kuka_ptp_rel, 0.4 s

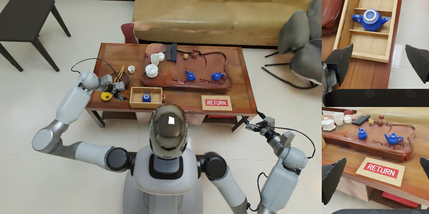R joints -121 55 121 120 63 -37 -58, 295 -457 283, 88 36 -30, 37 -93 -2, 92. L joints 144 10 -126 -102 -38 28 71, 457 259 173, 23 -54 -81, -97 -18 -16, 69. Camera -157 22 1176, 47 1 -88, 4 -100 1

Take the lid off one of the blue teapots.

L: PTP_REL {A1 -0.85, A2 13.48, A3 2.76, A4 8.16, A5 6.59, A6 -2.04, A7 6.26}
L: GRIP(69.1)
